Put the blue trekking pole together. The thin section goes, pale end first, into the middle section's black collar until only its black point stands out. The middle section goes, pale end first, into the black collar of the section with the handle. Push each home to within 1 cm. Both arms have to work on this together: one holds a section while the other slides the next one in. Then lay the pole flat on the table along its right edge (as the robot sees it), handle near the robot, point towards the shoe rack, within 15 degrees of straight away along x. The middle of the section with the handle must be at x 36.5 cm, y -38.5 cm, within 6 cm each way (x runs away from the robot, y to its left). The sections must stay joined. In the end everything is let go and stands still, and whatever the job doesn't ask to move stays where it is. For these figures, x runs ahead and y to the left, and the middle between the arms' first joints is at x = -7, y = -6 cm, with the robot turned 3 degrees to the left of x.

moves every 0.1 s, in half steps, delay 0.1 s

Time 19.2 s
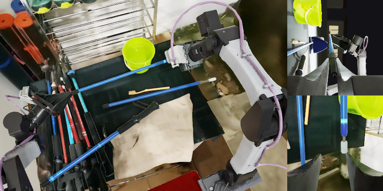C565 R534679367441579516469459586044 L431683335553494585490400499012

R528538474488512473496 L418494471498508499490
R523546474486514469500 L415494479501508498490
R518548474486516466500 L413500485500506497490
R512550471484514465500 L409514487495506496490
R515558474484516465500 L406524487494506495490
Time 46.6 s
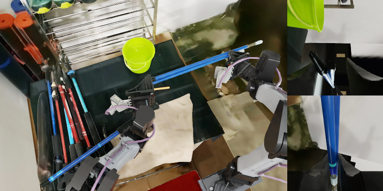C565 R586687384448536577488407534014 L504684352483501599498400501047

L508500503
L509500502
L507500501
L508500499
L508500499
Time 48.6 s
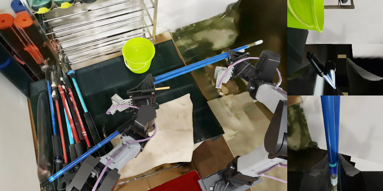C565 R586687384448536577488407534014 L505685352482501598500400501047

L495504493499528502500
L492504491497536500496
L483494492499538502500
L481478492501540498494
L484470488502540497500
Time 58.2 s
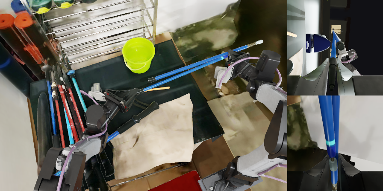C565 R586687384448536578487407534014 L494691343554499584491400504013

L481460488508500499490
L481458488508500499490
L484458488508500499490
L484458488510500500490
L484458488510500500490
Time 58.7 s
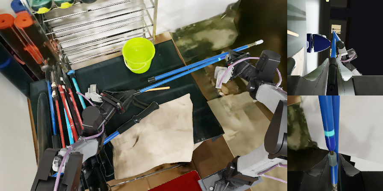C565 R586687384448536578487407534014 L491691342554499584491400504013

L484458488510500500490
L484456488510500500490
L483456486510500500490
L484456488510500500490
L484456488510500500490
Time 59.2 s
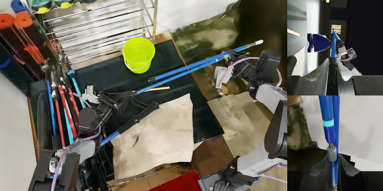C565 R586687384448536578487407534014 L488691340554499584491400504013

L484456488510500500490
L486456489510500500490
L484456488510500500490
L483458486510500500490
L484458488510500500490
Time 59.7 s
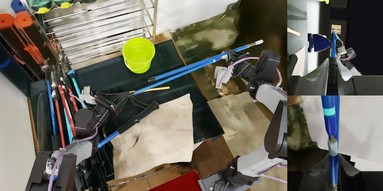C565 R586687384448536578487407534014 L485691339554499584491400505013

L484458488510500500490
L484458488510500500490
L487458487510500500490
L490458490510500500490
L495460491510500500490
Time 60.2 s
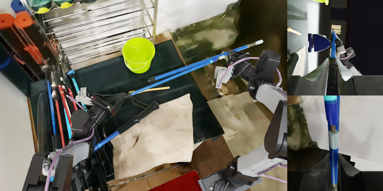C565 R586687384448536578487407534014 L482690338553499585491400504013

L498460493510500500490
L498460493510500500490
L498460493510500500490
L498460493510500500490
L498460493510500500490
L498460493510500500490
L499466494508500499490
L501480496
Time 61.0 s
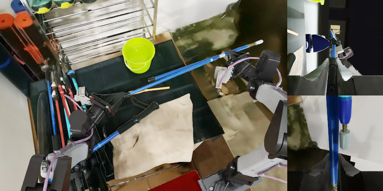C565 R586687384448536578487407534014 L482687338553496585491400501013

L501496498
L501504498
L501504498
L501504498
L501504498
L501504498
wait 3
R502500501 L492502497
R506500499 L482502494
R511500499 L456498485499502502490
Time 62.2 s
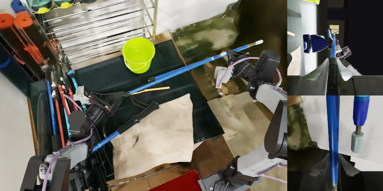C565 R586687384448536578487407534014 L481686337553495585491400500013

R514500496 L435492479
R519500495501502498490 L421488474
R519500495 L422490469503506502490
R515500494 L439494470502508501490
R515500494501500498490 L442496470502510501490
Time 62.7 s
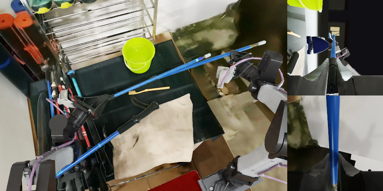C565 R589687384450536579488407534014 L465685333552496586491400501013

R515500491 L439496467502510501490
R512500491 L443496468500510500490
R512500491500500500490 L438496469500508500490
R512500491 L439494467500510500490
R512500491 L443496468500508500490
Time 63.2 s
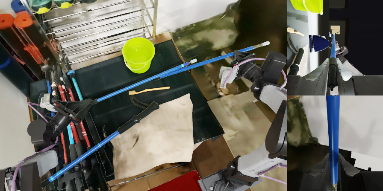C565 R592687384451535580489407534014 L451685328553496585492400500013

R510498490 L441496469499508502490
R506498492 L438498469499510502490
R503498492 L442498470499510502490
R501496493 L438498472498508499490
R499496494 L434496474500510500490
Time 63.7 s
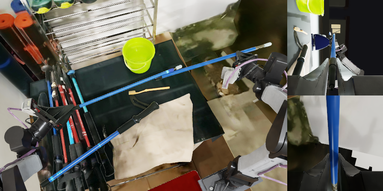C565 R594688383452536580489407535014 L436684322554496584493400500013

R499496494 L439494477500508500490
R499496494 L434494481500508500490
R499496494 L431500481499508502490
R499496494 L438502485497508500490
R499496494 L437510486496508499490
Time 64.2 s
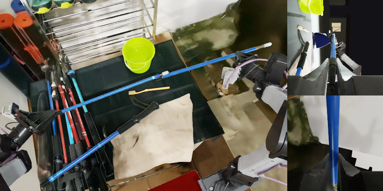C565 R594688383451536580489407535014 L421681317555496583494400499013

R498496496 L445514490496508499490
R498496496 L448518492494508498490
R498496499 L467522497494506498490
R500496497 L472522501494506498490
R500496497 L473522502494504498490
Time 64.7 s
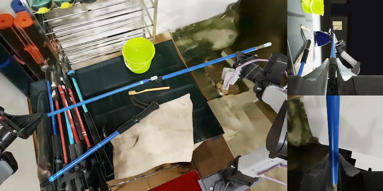C565 R594688383451536579489407535014 L411680313557497582495400499013

R500496497 L468520502
R500496497 L468520502
R500496497 L471522505
R500496497 L478522506
R500496497 L477522507497502500490
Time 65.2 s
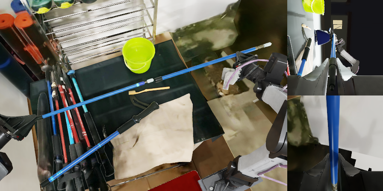C565 R594688383450536579489407535014 L407680312558497581495400500013

R500496500 L477522507
L477522507
L481522508
L485522509
L487522510
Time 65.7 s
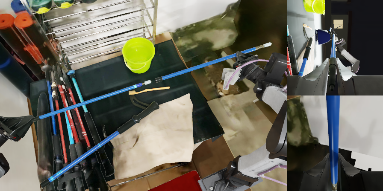C565 R594687382450536579488407535014 L405680311558498581496400500013

L489522511
L489522511
L489522511
L489522511
L489522511
L491520508
L493510505
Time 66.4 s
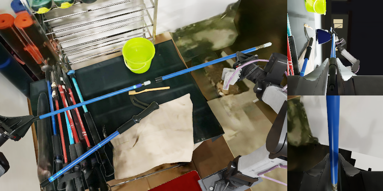C565 R594687382450536579488407535014 L404682312559498581495400501013

L496502502
L496500502
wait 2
R491488495
R483478489
R476470486
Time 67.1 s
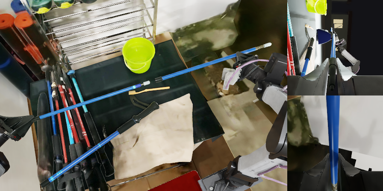C565 R594687382450536579489407535014 L404683312559498581495400501013

R474470482
R477490487
R485506493496504502490
R492516497494504501490
R494518498493504502490
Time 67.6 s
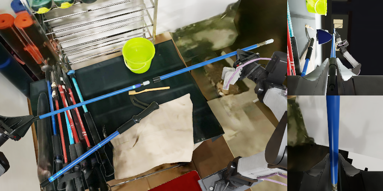C565 R591681380450534580487406532014 L404683312559498581495400501013

R493512499
R493512499
R493512499
R493512499
R493512499
R494510498
R497508498
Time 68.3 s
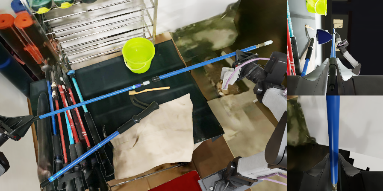C565 R591681380451535580488406533014 L404683312559498581495400501013

R500504500
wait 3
R494506498
R490510497
R491510495
R496502499
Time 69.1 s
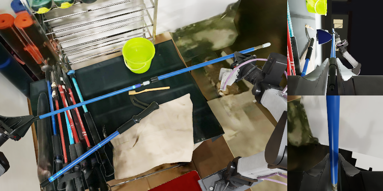C565 R589684379451536579489407536014 L404683312559498581495400501013

R500496500
R500494503
R499494502
R499494502
R499494502
R499494502
R500494503
R500494500
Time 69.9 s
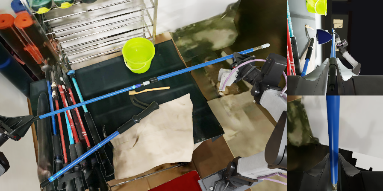C565 R589684379451536579489407535014 L404683312559498581495400501013

hold
hold
hold
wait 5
R494500501
R489500501501498498490
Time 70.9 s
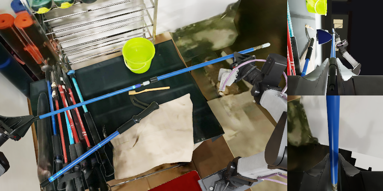C565 R589683379451536580489407535014 L404683312559498581495400501013

R487500500
R486500502500496500490
R486500502
R486500502
R486500502500496500490
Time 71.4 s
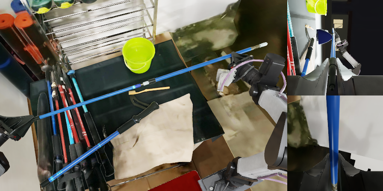C565 R586683379450535579488407534014 L404683312559498581495400501013

R484502500
R487502500500496500490
R490502500
R496500502
R496500502
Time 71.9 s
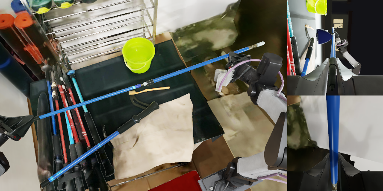C565 R584683379448535578487407534014 L404683312559498581495400501013

R496500502
hold
R496500502
R496500502
R496500502
L509498502
L520498503
L548496507499498502490
L572494508499496502490
L596488514502494504490
L602476519507494508490
L593474517507494508490
L589476519505494507490
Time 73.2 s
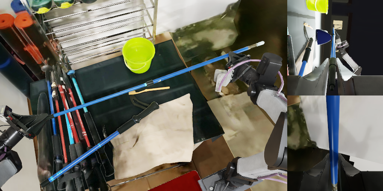C565 R584683379448535578487407533014 L417685315558500582494400505013

L590480522506494505490
L593482524506494505490
L567484515505494504490
L564482515503494502490
L569480519505496504490
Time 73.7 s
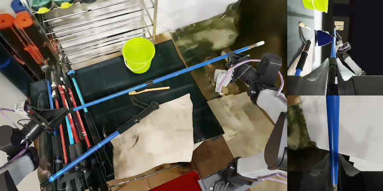C565 R584683379448535578487407533014 L432684320557501582495400505013

L587480525506496502490
L568482518506496502490
L566482519504496501490
L570482522
L586482527
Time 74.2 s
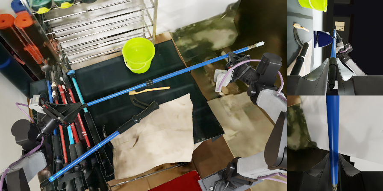C565 R584684379448535578487407534014 L445684325557501582496400504013

L565482521
L563482524
L569480529
L585482534
L567486528
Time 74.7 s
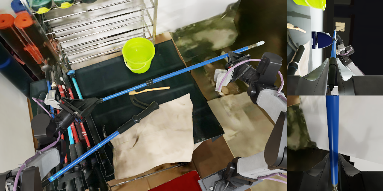C565 R584683379448535578487407533014 L459683330556501583496400504013

L563492529
L567492532
L584492535
L566492526
L563492527
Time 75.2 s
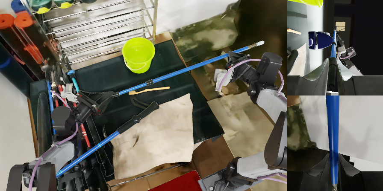C565 R584683379447535578487407533014 L473683336557501582497400504013

L568492530
L585492534
L567492525
L560492524
L554492525
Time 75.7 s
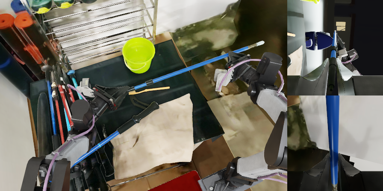C565 R584683379448535578487407533014 L486683342557502582497400504013

L560492524
L552492518
L543492516
L537492514
L533492513
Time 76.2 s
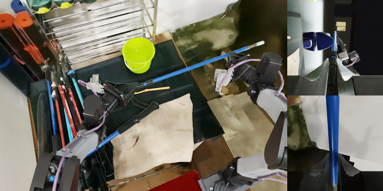C565 R584683379448535578487407533014 L495683346557502582498400504013

L524494509
L522492507
L522494507
L527494508
L527494508
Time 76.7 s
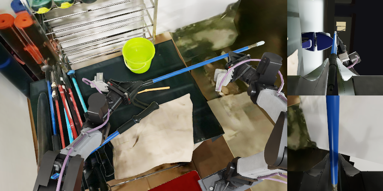C565 R584683379448535578487407534014 L498683347557502582498400504013

L525492507
L519492505
L519492502
L519492502
L519492502
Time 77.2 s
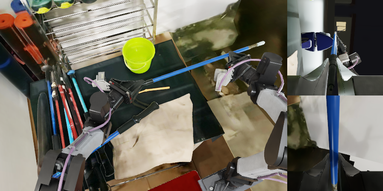C565 R584683380449535578487407534014 L499683348557502582498400504013

L519492502
L519492502
L519492502
R497500498 L517492501
R494500498 L515492497
R491500498 L514492496
R490500497 L512494494
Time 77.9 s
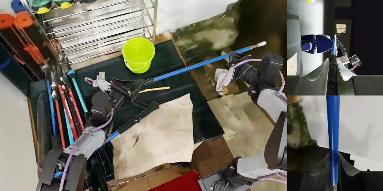C565 R585683380450536579487407534014 L500683349554502584498400504013

R490500497 L512494494
R490500497 L512494494504506498490
R490500497 L511494493504506498490
R488500499 L511494493503506500490
R490500497 L512494491
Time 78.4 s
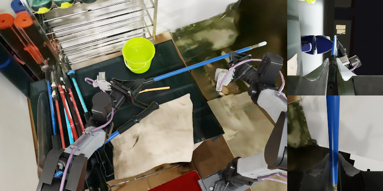C565 R586683380450536579487407534014 L500683350554501584498400503013

R490500497 L512492491
R490500497 L512492491
R490500497 L512492491
R488500499 L512492491501506498490
R490500497 L512492491
R490500497 L512492491
R490500497 L512492491
R490500497 L511492493
R490500497 L511492493
R490500497 L505494491501504498536
R490500497 L500494490501504498536
R494500498 L496494489501504498527
R522504502498508499490 L481498495
R522504502498508499490 L478498498500490500500
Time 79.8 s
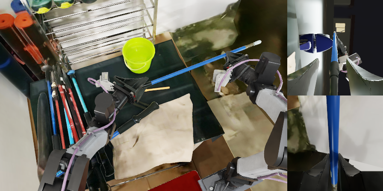C565 R581683379445534576487406533014 L503683348555500583497400502048

R520504500498508499490 L481500498497478500500
R520504500500508497490 L483502499496466502500
R519504502498508499490 L484502498495456503500
R517504501498508499490 L478494498498450503500
R517504501498508499490 L472486501499448504500
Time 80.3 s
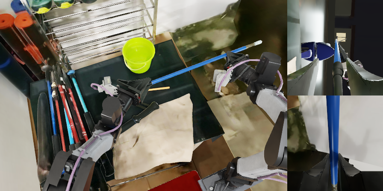C565 R582683379445534576487406533014 L505685349544502590498400503048

R517504501498508499490 L472490501499446504500
R517504501498508499490 L458494505499442504500
R519504502498508499490 L451498507498440503500
R519504502498510499490 L449498506498440503500
R520504503500510497490 L451498507499440504500
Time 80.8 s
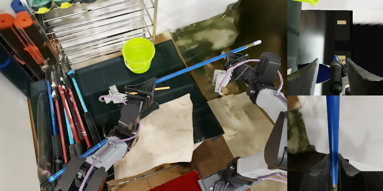C565 R581683379444534576487406532014 L509684348518502598498400502048

R522506502498510496490 L454494510500440503500
R522504502497510498490 L455494513502446501500
R520504503500510497490 L453510511499454502500
R520502503500510497490 L450530512493466505500
R520502503500510497490 L453534511492476507500
